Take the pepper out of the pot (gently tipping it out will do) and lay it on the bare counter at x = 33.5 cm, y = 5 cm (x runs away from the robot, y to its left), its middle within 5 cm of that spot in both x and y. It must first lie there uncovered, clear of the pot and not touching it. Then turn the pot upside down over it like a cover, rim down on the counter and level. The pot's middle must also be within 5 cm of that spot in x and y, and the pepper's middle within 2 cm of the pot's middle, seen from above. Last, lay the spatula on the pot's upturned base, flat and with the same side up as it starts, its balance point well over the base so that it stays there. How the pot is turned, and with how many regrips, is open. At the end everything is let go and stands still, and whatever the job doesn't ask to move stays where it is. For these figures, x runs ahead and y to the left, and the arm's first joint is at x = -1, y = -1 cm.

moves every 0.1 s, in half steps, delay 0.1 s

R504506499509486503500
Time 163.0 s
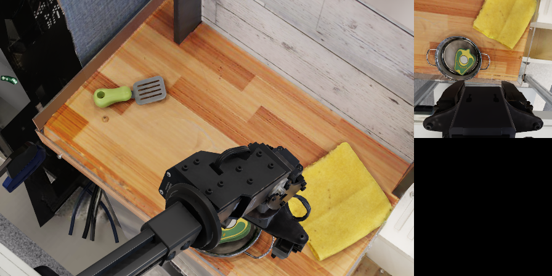C568 R511662291502600497416504554051

R511512502519472503500
R514516500521470503500
R514518498519472505500
R514516500521470505500
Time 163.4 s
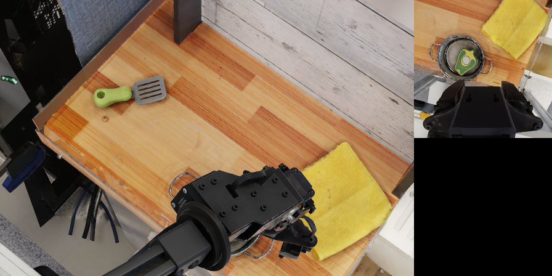C568 R512664290499600508407496535051

R516518497521472505500
R514516498519472505500
R514516498519472505500
R514518498519470507500
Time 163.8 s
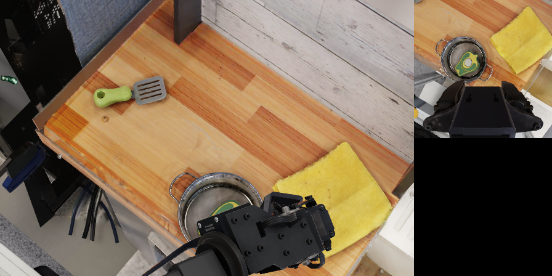C568 R514665290494597524401492511051

R513518496517470507500
R514516498519470507500
R512514500520470509500
R514516498520470509500
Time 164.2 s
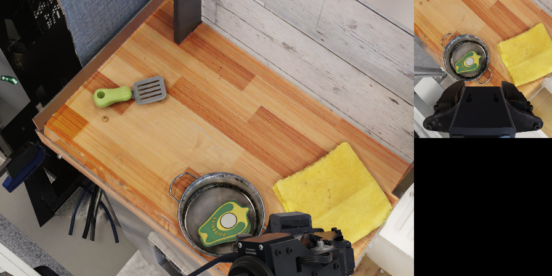C568 R516668289485593534402489486051

R514516498519470507500
R514516498519470507500
R512516498519468507500
R512518498520468509500
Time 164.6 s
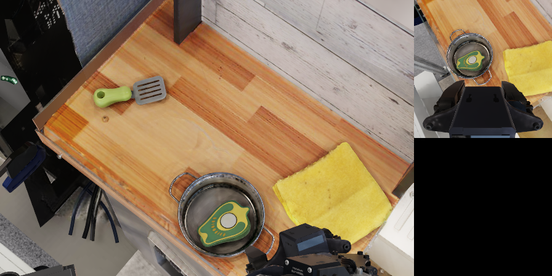C568 R518671288473587542408490462051

R510518498520468509500
R510518500520470509500
R508516501519468507500
R507520503521468507500
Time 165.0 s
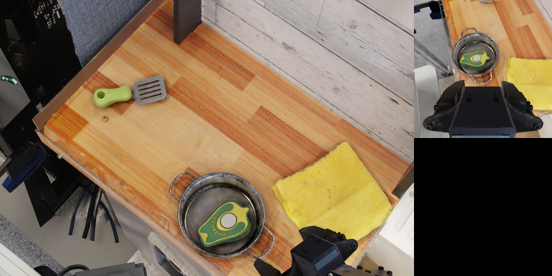C568 R519673287460579546420494440051

R505526503519468507500
R495532509513478508500
R490530512507488505500
R486526512503492504500
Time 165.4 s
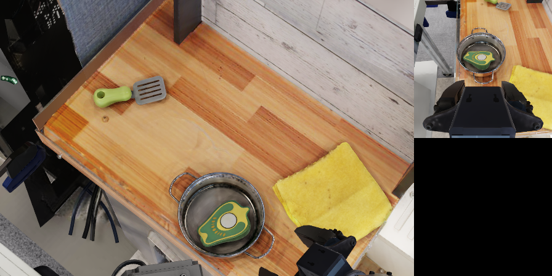C568 R520677288449573546432500426051

R488520514503492504500
R490518514502494502500
R490520514502494502500
R492520513502494502500
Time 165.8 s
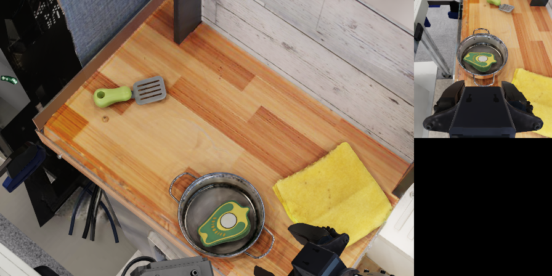C568 R518679289447571547435501424051

R490520514502494502500
R492518511502494502500
R495514509
R499510508
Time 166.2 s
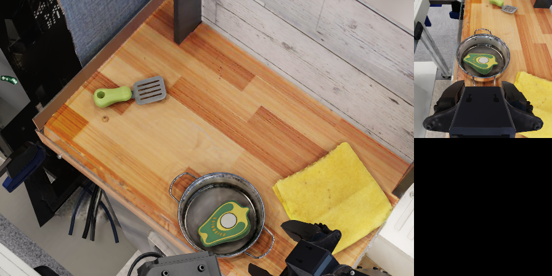C568 R517681290446570546436502423051

R499508506
R499508506
R499508506
R499508506
R499508508
R499508508
R501508506
R501508506
R499508506
R499508506
R499508506
R496514511
R490520516
R488522514
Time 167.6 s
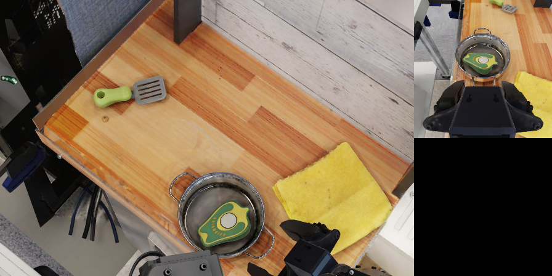C568 R516682291446570547436502423051

R490516512
R492514511
R492518513498496500500
R490518514
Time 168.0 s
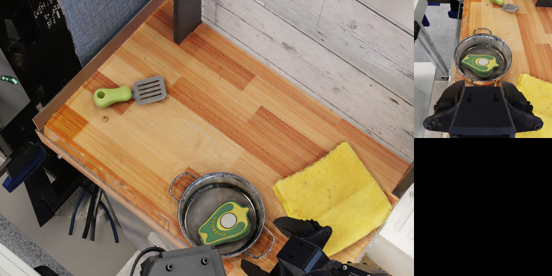C568 R515684292446570546436502423051

R490518512
R493514509
R497512509
R497508507
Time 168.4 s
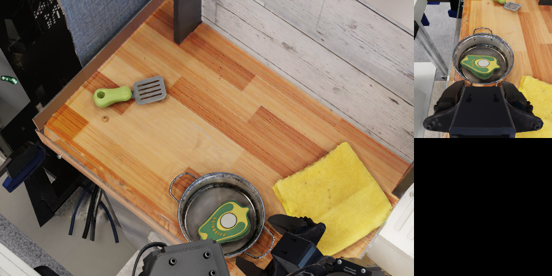C568 R514685293445570546437501422051

R497508507
R499508506
R499508506
R499508506
R499506506
R499508506
R499508506
R499508506
R499508506
R499508506
R499508506
R499508506500498500460
R499508506500498502460
R499508506500496500463
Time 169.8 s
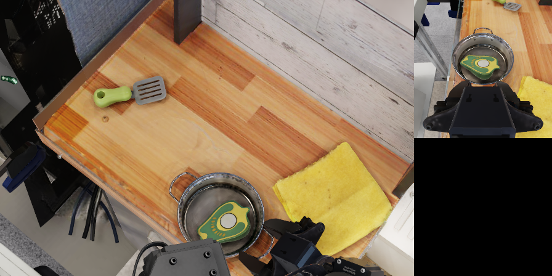C568 R514685293445570546437501422036

R499508506500496500465
R499508506500498500465
R499508506500496500465
R499508506
R499508506
R499508506
R499508504
R498492502
R496480503
R500470502
R500466500
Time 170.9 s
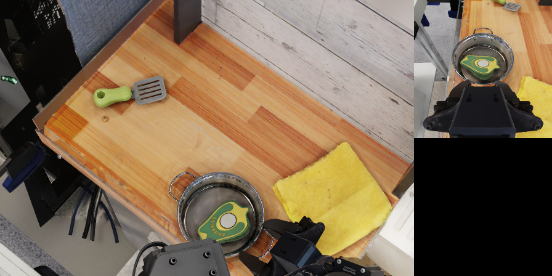C568 R513685293445570546437501422036

R502478500
R500492502
R499498504
R499498504
